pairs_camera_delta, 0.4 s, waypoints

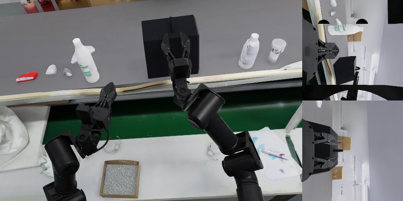R 89 -247 937, -11 -91 40, 99 -13 -2, 49. L -156 -55 958, 22 -79 57, 97 13 -19, 0. Camera 1335, -9 -56 -83

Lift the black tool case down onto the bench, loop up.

R: position x=-6 y=-60 z=+42 rotation rx=-0.1 ry=+0.0 rz=+0.0 grip=+1 | L: rotation rx=-0.1 ry=+0.0 rz=+0.0
